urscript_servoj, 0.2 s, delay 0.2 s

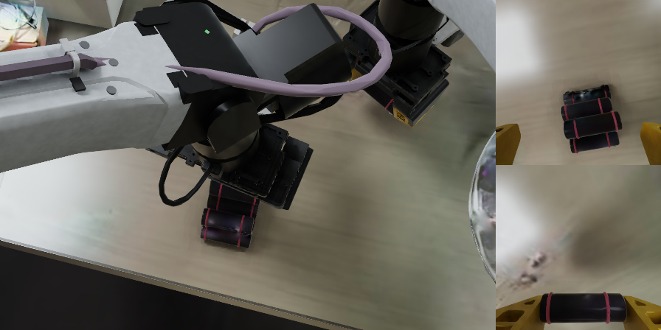R joints 28 134 118 -75 3 60, 403 -89 54, 1 -4 -100, -52 -85 3, 51. L joints -47 103 77 -54 -9 -35, 274 48 88, 24 -3 -97, -19 -98 -2, 84. Camera 2 0 703, 40 5 -92, 21 -98 4
servoj([0.4960, 2.3425, 2.0620, -1.3020, 0.0517, 1.0471]) # right
rq_move(118) # right
servoj([-0.8154, 1.7963, 1.3496, -0.9361, -0.1507, -0.6077]) # left
rq_move(27) # left

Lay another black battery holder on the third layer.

servoj([0.5758, 2.2323, 1.9902, -1.3040, 0.0884, 1.0213]) # right
rq_move(146) # right
servoj([-0.6078, 1.6828, 1.2211, -0.8714, -0.0576, -0.2332]) # left
rq_move(54) # left
